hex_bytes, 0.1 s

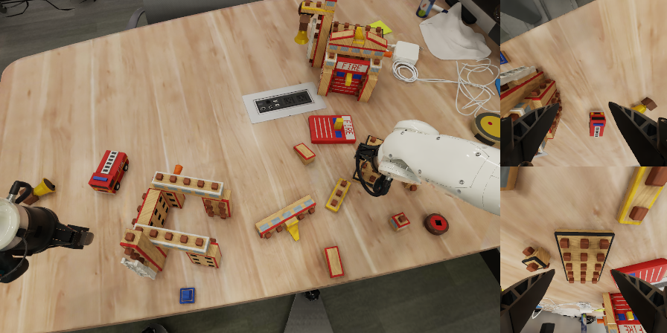R 341 677 421, 23 87 44, -90 1 44, 89. L -360 600 206, 5 97 26, -98 0 18, 81. Camera 744, 0 86 51, 100 0 0

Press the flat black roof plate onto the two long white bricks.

7B88017F27FE8AC81E0008028067FE80080080017A
